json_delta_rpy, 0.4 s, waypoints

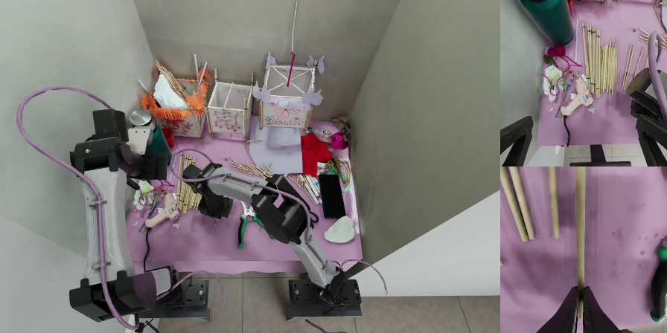R 243 106 39, -7 0 -100, -29 -96 2, 4. L 272 274 307, 45 0 -89, -2 -100 -1, 90. Camera -117 10 932, 53 -2 -85, -1 -100 1

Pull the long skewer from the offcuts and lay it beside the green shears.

{"right": {"position": {"x": 5.6, "y": 4.0, "z": -21.8}, "rotation": {"roll": 0.6, "pitch": -1.1, "yaw": -2.9}, "grip": 0.00}}
